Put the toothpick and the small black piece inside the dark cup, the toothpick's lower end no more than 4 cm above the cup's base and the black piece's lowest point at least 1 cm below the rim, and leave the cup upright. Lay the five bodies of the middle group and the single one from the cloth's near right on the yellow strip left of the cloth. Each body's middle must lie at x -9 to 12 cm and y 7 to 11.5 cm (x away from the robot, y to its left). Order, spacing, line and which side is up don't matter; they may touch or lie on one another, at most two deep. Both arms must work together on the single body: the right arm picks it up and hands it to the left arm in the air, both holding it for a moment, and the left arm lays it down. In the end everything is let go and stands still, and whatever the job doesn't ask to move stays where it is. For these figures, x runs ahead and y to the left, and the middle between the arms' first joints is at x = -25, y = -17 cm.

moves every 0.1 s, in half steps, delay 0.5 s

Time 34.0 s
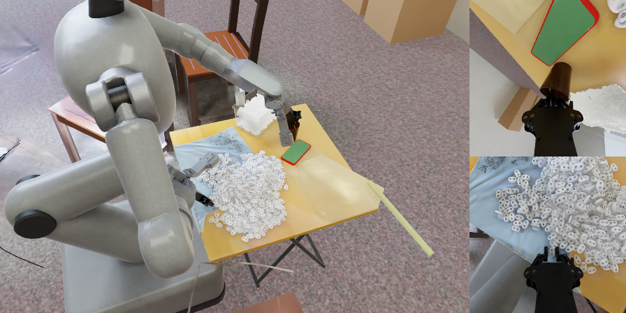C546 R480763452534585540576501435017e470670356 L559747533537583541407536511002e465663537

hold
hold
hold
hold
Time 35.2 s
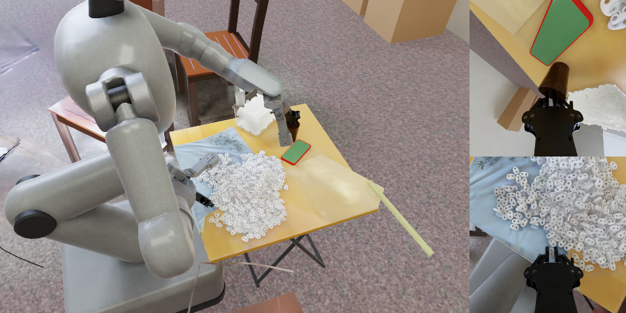C546 R480762450534586539576500435012e471668355 L557745532537584541407536510007e464663540

R547416577558512536500 L418456522437500497500
R535424587558510536500 L416458523438498498500
R526430596559512537500e489562534 L416458523438498498500
R516438602560512539500e482582548 L418458522438500498500
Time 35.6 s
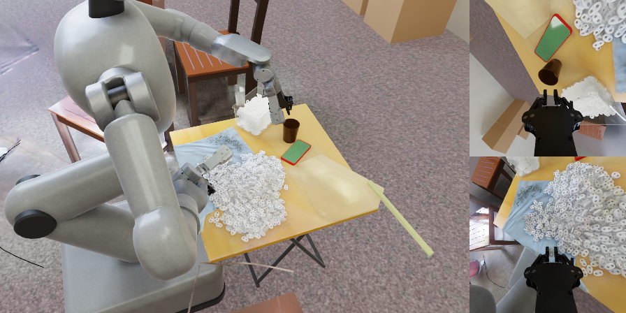C546 R481748457518577561569535436012e473657348 L549732530537591520407538503016e456659556

R507444604559510540500 L418462525438500498500
R504446606559510540500 L418462525438498498500
R507444606559510540500 L416464526440498500500
R504448599555510538500 L414466522441500502500
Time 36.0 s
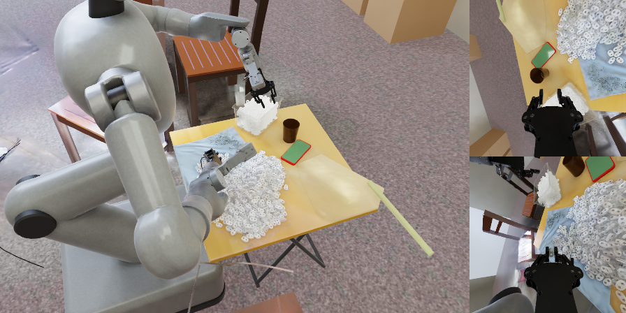C546 R489730475506545589545579458012e475658350 L531721531539587471408536484034e429659574

R504452591550510534500 L417466520441500502500
R502460574535506522500 L418478500440500500500
R500468558521504513500e477534559 L419488477438500501500
R504478531511502505500e484518530 L435510450453500503500
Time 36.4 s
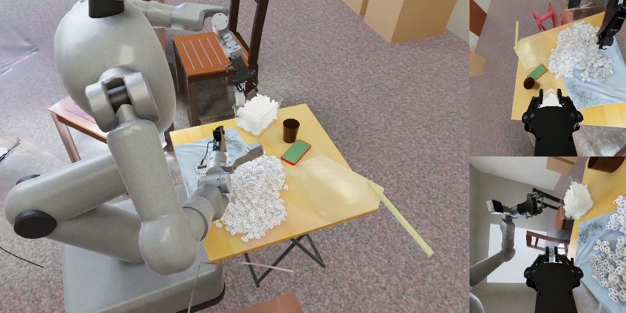C546 R491719496506506600516598493012e471675362 L515710533540564434408527471034e409657579

R499486513 L455524437470500501500
R498494501 L469522436483500500500
R498494501 L478520447494500502500
R498492501 L490510471
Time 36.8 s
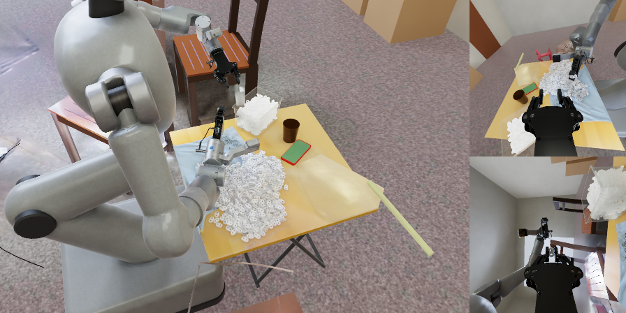C546 R492711512513479597496598521012e467687379 L498702534539528412408513463034e399655579

R498492501 L495502489
R498492501
R498494501
hold
